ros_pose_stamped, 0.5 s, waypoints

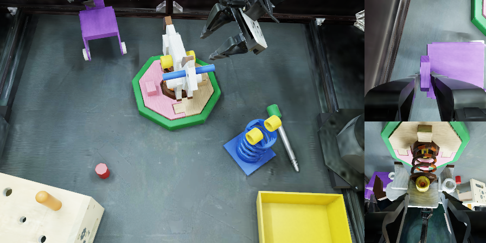R 177 -90 175, -17 70 -70, -96 -28 -5, 50. L 335 193 139, 12 -34 -93, -96 -26 -3, 12. Camera -261 -11 699, 44 -4 -90, 1 -100 5
right_pose: {position: {x: 0.1768, y: -0.0898, z: 0.1745}, orientation: {x: -0.743, y: 0.543, z: 0.299, w: 0.251}}
right_gripper: {position: 0.0498}
left_pose: {position: {x: 0.3350, y: 0.1928, z: 0.1388}, orientation: {x: 0.780, y: -0.599, z: 0.152, w: 0.100}}
left_gripper: {position: 0.0120}

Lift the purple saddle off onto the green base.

right_pose: {position: {x: 0.1768, y: -0.0862, z: 0.1777}, orientation: {x: -0.742, y: 0.542, z: 0.299, w: 0.256}}
right_gripper: {position: 0.0496}
left_pose: {position: {x: 0.3303, y: 0.1951, z: 0.1313}, orientation: {x: 0.780, y: -0.600, z: 0.146, w: 0.104}}
left_gripper: {position: 0.0000}
